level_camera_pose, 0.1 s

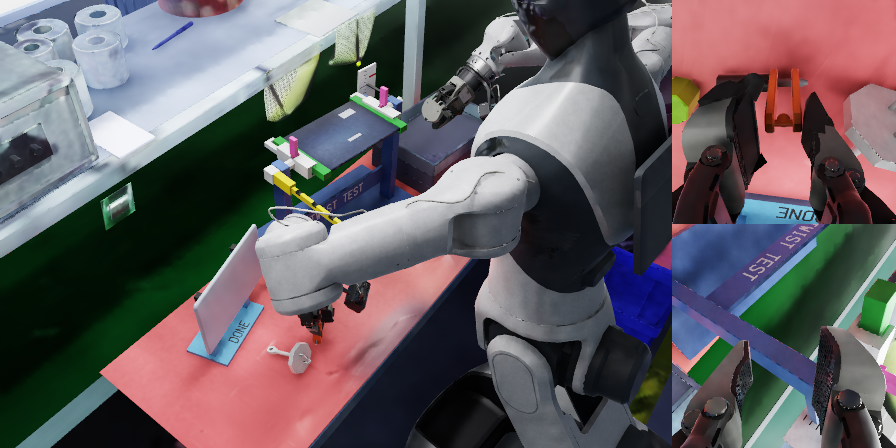R 228 860 1238, -67 63 -40, -54 -77 -33, 36. L -38 1086 813, 17 98 -2, -21 1 -98, 21. Camera 1140, 0 69 72, 100 0 0
R557715559433563460446423467036 L491772453517598498479501402021

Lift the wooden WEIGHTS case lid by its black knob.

R558717556437567460443426464036 L491772453517598498479501402006
